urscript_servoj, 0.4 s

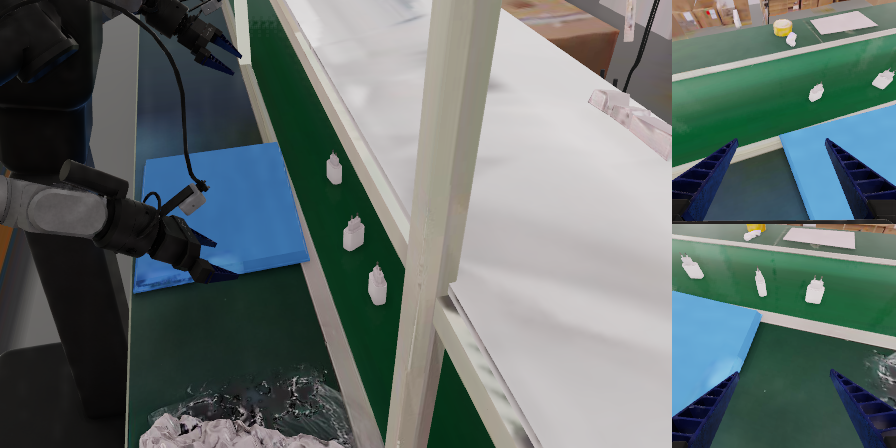R joints 48 -56 2 -133 -18 10 -69, 249 -310 130, 79 24 -57, 29 -96 0, 103. L joints 24 37 27 -143 57 58 98, 347 314 254, 80 -23 -55, -29 -96 -3, 103. Camera 234 -1228 843, 19 79 -58, 97 -23 1
servoj([0.8421, -0.9726, 0.0311, -2.3140, -0.3200, 0.1707, -1.2003]) # right
rq_move(0) # right
servoj([0.4241, 0.6410, 0.4763, -2.4981, 0.9923, 1.0141, 1.7033]) # left
rq_move(0) # left

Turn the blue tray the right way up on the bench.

servoj([0.8353, -1.0090, 0.0654, -2.2700, -0.3231, 0.0949, -1.2058]) # right
rq_move(65) # right
servoj([0.4552, 0.6411, 0.4780, -2.4675, 1.0517, 1.0053, 1.7299]) # left
rq_move(63) # left
